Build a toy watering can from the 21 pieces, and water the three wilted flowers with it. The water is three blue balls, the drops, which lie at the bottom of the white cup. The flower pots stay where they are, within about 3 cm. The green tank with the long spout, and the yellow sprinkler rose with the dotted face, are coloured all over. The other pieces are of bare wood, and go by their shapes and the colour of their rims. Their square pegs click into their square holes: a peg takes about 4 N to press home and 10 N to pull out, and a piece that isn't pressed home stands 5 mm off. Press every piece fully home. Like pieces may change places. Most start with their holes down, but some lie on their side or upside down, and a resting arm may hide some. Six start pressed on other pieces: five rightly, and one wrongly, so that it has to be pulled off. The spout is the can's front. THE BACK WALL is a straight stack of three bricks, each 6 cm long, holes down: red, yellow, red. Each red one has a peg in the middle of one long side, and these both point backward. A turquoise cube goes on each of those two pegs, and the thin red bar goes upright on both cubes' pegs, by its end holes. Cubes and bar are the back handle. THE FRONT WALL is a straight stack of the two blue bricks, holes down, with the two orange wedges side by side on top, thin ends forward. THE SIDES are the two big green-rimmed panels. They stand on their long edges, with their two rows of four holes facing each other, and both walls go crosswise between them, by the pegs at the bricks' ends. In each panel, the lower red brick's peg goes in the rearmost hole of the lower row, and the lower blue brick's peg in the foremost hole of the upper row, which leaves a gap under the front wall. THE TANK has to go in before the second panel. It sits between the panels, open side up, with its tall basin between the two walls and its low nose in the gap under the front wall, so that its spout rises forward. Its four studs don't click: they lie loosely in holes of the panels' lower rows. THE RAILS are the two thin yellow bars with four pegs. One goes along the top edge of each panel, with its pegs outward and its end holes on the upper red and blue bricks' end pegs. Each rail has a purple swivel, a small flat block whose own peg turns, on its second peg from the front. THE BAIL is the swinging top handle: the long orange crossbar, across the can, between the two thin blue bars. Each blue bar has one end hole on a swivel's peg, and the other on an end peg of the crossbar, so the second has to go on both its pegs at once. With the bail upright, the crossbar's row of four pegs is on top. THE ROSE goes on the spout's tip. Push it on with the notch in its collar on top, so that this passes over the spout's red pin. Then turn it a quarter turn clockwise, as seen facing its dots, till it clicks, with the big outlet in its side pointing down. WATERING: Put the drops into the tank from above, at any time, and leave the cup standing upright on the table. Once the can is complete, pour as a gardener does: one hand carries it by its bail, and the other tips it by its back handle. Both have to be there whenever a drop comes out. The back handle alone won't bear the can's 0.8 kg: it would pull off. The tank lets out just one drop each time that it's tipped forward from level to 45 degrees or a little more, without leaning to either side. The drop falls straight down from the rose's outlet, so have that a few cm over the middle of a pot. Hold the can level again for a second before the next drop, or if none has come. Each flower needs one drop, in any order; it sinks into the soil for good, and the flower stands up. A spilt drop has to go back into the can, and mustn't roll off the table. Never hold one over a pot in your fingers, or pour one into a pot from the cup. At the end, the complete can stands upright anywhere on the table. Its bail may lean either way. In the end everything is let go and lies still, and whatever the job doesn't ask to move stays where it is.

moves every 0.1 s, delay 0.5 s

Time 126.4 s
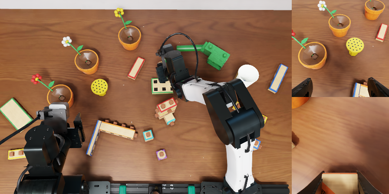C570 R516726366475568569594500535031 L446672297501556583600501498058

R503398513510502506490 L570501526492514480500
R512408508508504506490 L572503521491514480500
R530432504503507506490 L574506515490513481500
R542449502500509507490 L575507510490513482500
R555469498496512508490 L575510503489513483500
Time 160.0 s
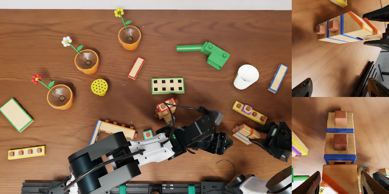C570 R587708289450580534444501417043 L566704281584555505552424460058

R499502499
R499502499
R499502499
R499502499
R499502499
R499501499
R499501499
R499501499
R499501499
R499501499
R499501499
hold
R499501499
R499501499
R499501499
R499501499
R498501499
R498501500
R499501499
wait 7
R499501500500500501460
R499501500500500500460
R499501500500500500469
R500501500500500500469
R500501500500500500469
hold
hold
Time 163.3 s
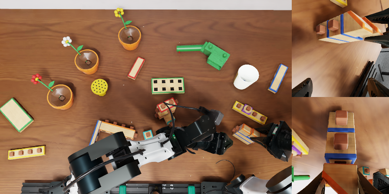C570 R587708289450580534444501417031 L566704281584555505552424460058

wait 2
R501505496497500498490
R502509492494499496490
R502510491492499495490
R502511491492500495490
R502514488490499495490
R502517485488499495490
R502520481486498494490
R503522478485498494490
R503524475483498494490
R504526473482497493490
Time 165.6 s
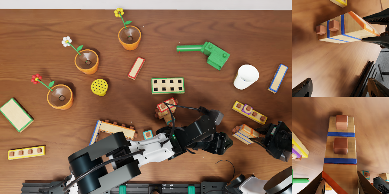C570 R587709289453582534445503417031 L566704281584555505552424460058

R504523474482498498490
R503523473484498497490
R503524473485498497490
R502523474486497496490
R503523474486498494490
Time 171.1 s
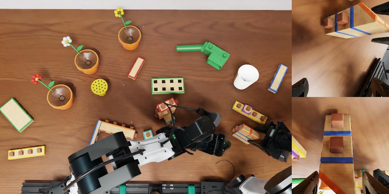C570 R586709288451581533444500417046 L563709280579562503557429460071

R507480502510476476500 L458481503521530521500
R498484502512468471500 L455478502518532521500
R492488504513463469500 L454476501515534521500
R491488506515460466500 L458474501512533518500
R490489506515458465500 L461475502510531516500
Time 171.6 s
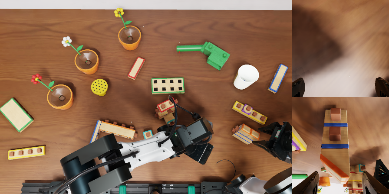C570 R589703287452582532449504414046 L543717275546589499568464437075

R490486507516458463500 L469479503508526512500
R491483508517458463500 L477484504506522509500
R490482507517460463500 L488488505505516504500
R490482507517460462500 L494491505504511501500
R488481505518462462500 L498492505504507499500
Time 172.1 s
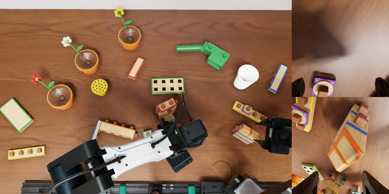C570 R585698289471590532499533406046 L519713271511599496545491411075

R489480505519463462500 L499492504503504499500
R488478504520466463500 L499493504503502499500
R488476504521467463500 L499493503503501499500
R489475502521471465500 L499493503
R490475501520475467500 L499493503
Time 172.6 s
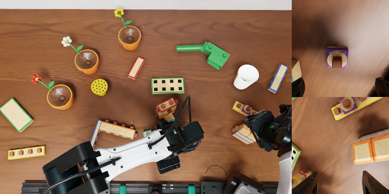C570 R578690294491587548564542435046 L512712270501600497528497404075

R493479500517481473500 L499493503
R497484499514486478500 L499493503
R501489499510492484500 L499494502
R502492500507495488500 L499496501
R504495500504498492500 L499498500
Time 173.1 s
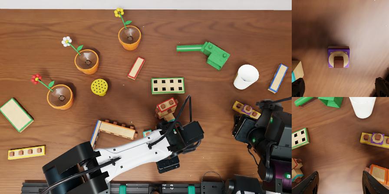C570 R571681297497571570595523480046 L512712271500600498527498404075

R504496500503500494500
R504496501503501496500
R504497501502501497500
R504497501502501497500
R504497501502501497500
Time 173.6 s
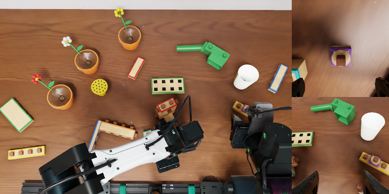C570 R569675297497560580600504500046 L512710271501600500526500403075

R504497501502501498500
R504497500502501498500
R503497500502501498500
R503497501502501498500
R503497501502501498500
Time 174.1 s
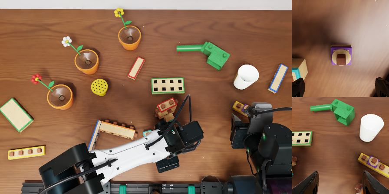C570 R569675297498560580600502501046 L512710271501600500526500404075

R504497501502502498500
R504497500502502498500
R504497501502502498500
R503497501502501498500
R503497500
R503497500
R503497501
R503497501
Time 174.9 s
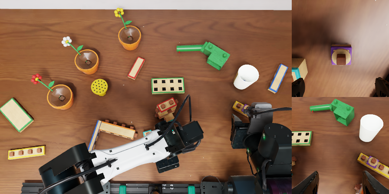C570 R569675297498560580600502501046 L512710271501600500526500404075

R503497500
R503497500
R503497501
R503497501
R503497500
R503497500
R502497501 L500502500
R502497501 L501504500
R503497500 L501509500
R503497500 L501515500499501501500
R503497501 L500522499
R503497501 L497529497498501503500
R503497500 L492534495497501505500
R503497500 L487538494497500507500
R503497501 L487535494497500507500
R503497501 L487531494497500506500
R503497500 L487528494497500506500
R503497500 L487525494497500506500
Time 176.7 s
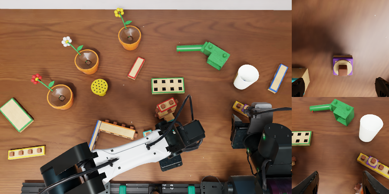C570 R569675297498560580600501501046 L515712273506600502526500403075

R503497501 L487523494497500506500
R503497501 L487522494497500506500
R502497500 L487520494497500506500
R502497500 L487520494497500506500
R503497501 L487519494497500505500
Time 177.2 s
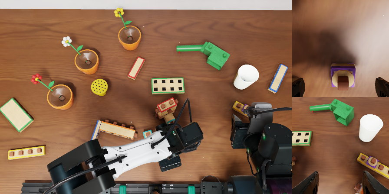C570 R569675297498560580600501501046 L515718273505600502526500403075

R503496501 L487519494497500506500
R503497500 L487518493497500506500
R503497501 L488518493497500506500
R503497501 L488518494497500505500
R503497500 L488518494497500505500
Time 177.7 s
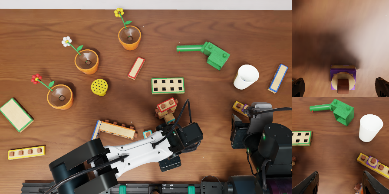C570 R569675297498560580600501501046 L515719273505600501526500403075

R503497500 L487518494497500506500
R503497501 L487518494497500506500
R503497501 L487518494497500506500
R502497500 L488518494497500506500
R502497500 L488518494497500506500
R503497501 L489514495498500504500
R503497501 L491511496499500503500
R503497500 L492510496499500503500
R503497500 L494509497
R503497501 L494509497
R503496501 L494509497
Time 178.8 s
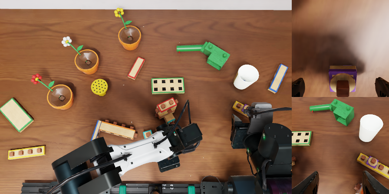C570 R569675297498560580600501501046 L514721272502600500526500403075

R503497500 L494509497
R503496500 L494509497
R503496501 L494509497
R503497501 L494508497
R503497500 L496506498
R503497500 L498503499
R503496501
R502497501
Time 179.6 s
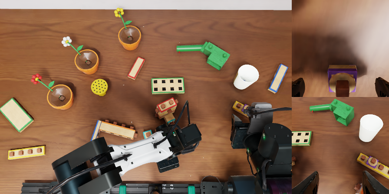C570 R569675297498560580600501501046 L513722272502600500526500403075

R502497500
R503497500 L499501500500500500460
R503497501 L499501500500500500460
R503497501 L499500500500500500460
R503497500 L500500500500500500464
R503497500 L500500500500500500470
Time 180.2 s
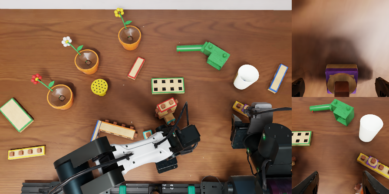C570 R569675297498560580600501501046 L512723272500600499526499403075

R503497501 L500500500500500500470
R503497501 L500500500500500500470
R503497500
R503497500
R503497500
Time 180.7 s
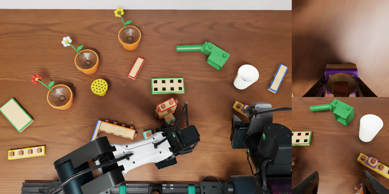C570 R569675297498560580600501501046 L512724271500600499526499403030

R503497500
R502497500
R502497501
R503497501
R503497500
R503497500
R503497501
R503497501
R503497500
R503496500
R503496501
R503496501
R503497500
R503497500
R502496501
R502497501
R503497500
R503497500
R503497501
R503497501
R503496500
R503497500
R503497501 L506492503501500498490
R503497501 L511483505502500496490
R503497500 L511475505502500496490
R503497500 L513466506502500495490
R503497501 L513452509502499494490
R502497501 L513441512503497493490
R502497500 L508437519504493492490
R503497500 L501439525504488492490
R503497501 L489450537503480494490
R503497501 L481459546504474494490
R503497500 L468473551503467496490
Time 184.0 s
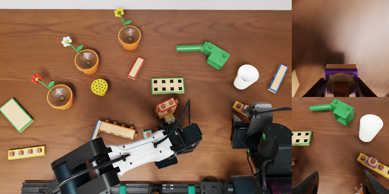C570 R569675297498560580600501501046 L511715271497600498526499403030

R503497500 L459482551502464497490
R503497501 L451487549502461498490
R503497501 L446490545501460499490
R503497500 L442491538501460500490
R503497500 L439492534501460500490
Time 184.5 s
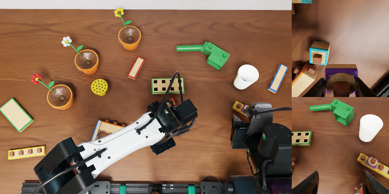C570 R569675297498560580600501501046 L506702282499600499546499411030

R503497500 L436492528501459500490
R503496501 L432492523501458500490
R502497501 L430492515501458500490
R502496500 L429492510501458501490
R503497500 L429491502501458501490
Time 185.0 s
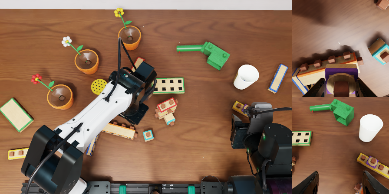C570 R569675297498560580600501501046 L482701304499600497588500452030

R503497501 L428491498501457501490
R503496501 L428491490501457501490
R503496500 L429491485501457501490
R503497500 L431491477501457501490
R503497501 L433491473501457502490
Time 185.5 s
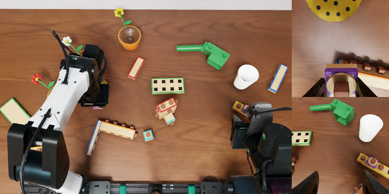C570 R569675297498560580600501501046 L456701313500600496600500502030

R503497501 L437491466500456502490
R503497500 L440491461500456502490
R502497500 L443491455500456502490
R502497501 L447492451500456502490
R503497501 L454495449500458502490
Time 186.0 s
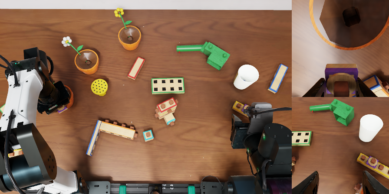C570 R569675297498560580600501501046 L425701310502600495582501558030

R503497500 L461498448499460502490
R503497500 L470504455499466502490
R503497501 L477509462500472503490
R503497501 L485514475500481503490
R503497500 L491517482500487502490
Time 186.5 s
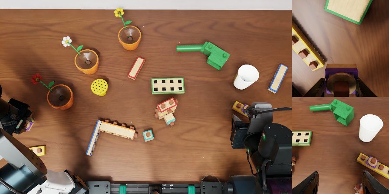C570 R569675297498560580600501501046 L399701295504600495534503594030

R503497500 L496514490500492501490
R503497501 L499512492499495500490
R503497501 L499509495499496500490
R503497500 L499506496499497500490
R502497500 L498503496499497500490
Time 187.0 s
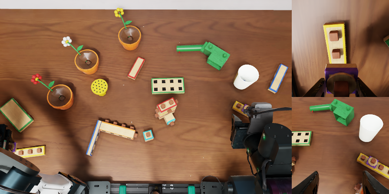C570 R569675297498560580600501501046 L388707279505600496495504600030

R502497500 L498502496
R503497501 L498501496
R503497501 L498501496
R503497500 L498501496
R503497500 L498501496
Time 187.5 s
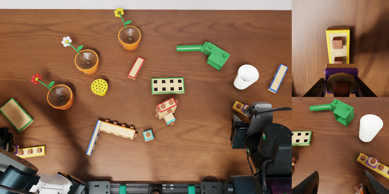C570 R569675297498560580600501501046 L388711279506600496493504600030

R503497501 L498501496
R503497501 L498500496
R503497500 L499500496
R502497500 L499500497
R502497501 L499500498
R503496501 L499500498
R503497500 L499500498
R503497500 L499500498
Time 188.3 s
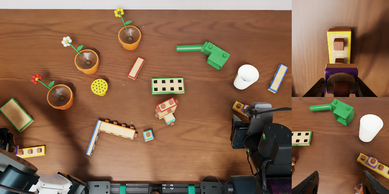C570 R569675297498560580600501501046 L387711278506600496491504600030

R503496501 L499500498
R503497500 L499499498
R503497500
R503496501
R503496501
R503497500
R502497500
R502497501
R503497501
R503497500
R503497500
R503496501
R503497501
R503497500 L500502503
R503497500 L500505505
R503497501 L502509504
R502497501 L505513503
R502497500 L507513501
R503497500 L507511500
R503497501 L506508501
R503497501 L505506501
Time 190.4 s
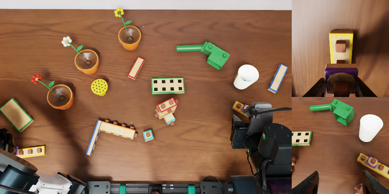C570 R569675297498560580600501501046 L387712278505600496489504599030

R503497500 L504504502
R503497500 L503503503
R503497500 L503503503
R503497500 L502503503
R503497501 L502503503
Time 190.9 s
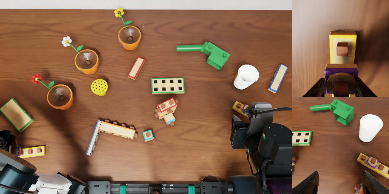C570 R569675297498560580600501501046 L388715277505600496488505599030

R502497501 L502503502
R502498501 L502503502
R503498500 L502503502
R502498500 L503502502
R502498501 L502502501
R502498501 L502502501
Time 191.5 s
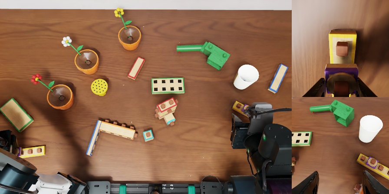C570 R569675297498560580600501501046 L388715277505600496488504599030

R502498500 L501502501
R502498500 L501502501
R502498501 L501501501
R502498501
R502498500
R502498500
R502498500
R502498501
R502498501
R502498500
R502498500
R502498501
R502498501
R502498500
R502498500 L501500501
R502498500
R502498501
R502498501
R502498500
R502498500
R502498501
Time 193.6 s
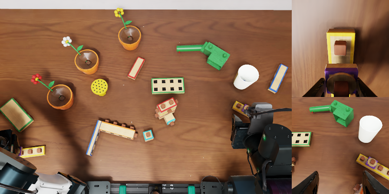C570 R569675297499559580600501501046 L389716278505600496490505599030

R501498501
hold
hold
R502499500
R501499500
R501499500
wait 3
L501502500499500498490
L503505499498500497490
L503508499498500496490
L503509498498500496490
L503508498498500496490
L504508498498500497490
L505506497498500497490
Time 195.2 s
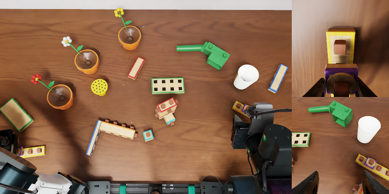C570 R570675297500559581600500500046 L389716278506600495490505599030

L507507495497500496490
L507507495497500496490
L506507496498500496490
L506507496498500496490
L506507496498500496490
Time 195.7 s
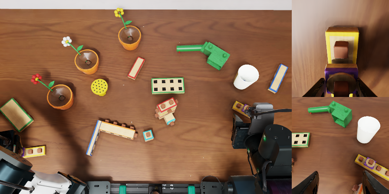C570 R570675297500559581600500500046 L390719277510599493490508599030

L506507496498500496490
L506507496498500496490
L506507496498500496490
L506507496498500496490
L505506497500500500490
L504505498503500504490
L506507497505500506490
L506508497505500506490
L507509496503500502490
L508509496500500498490
L510511495499500496490
L511513494498500495490
L513515493498500494490
L514516492497500493490
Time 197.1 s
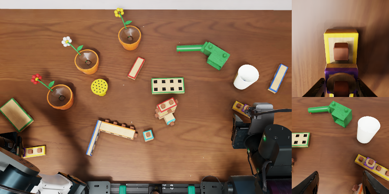C570 R570675297500559581600500500046 L390720277501600499489501599030

L514516492497500493490
L514516492497500493490
L514516492497500493490
L514516492497500493490
L509510495498500496490
L504504497500500498490
L500500500501500500490
L497495502502500502490
L498496501501500501490
L499498500
L499498501
L499498501
L499498501
L499498501
L499498501
L499498501
L499498501
L499498500
L499498500
L499498500
L499498501
L499498501
L499498501
L499498500
L499498500
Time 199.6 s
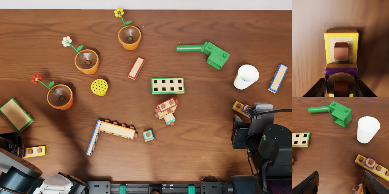C570 R570675297500559581600500500046 L390720277499600500489500599030

hold
hold
hold
L499499500500500500518
L500499500500500500518
L500500501500500500515
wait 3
R503500501500502500500 L499499500
R506499501500503500500 L499497500
R516500500500508500500 L499493500
R524500499500513500500 L499490501
R536500496500519500500 L497482502
R544500493500523500500 L495475503
R551500487500528500500 L491464506
R553500483500529500500 L489456507502501503500
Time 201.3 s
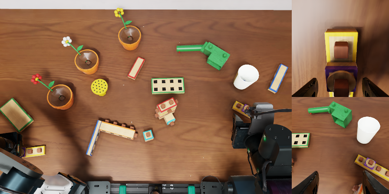C570 R570674297501559581600500499046 L390719278499600500489500599047

R552500477500530500500 L490449509501504504500
R551500473500531500500 L491445511500507504500
R544500471500528501500 L496451518498517504500
R540500470500527501500 L500459525497526504500
R530500474500521501500 L508472533494538505540
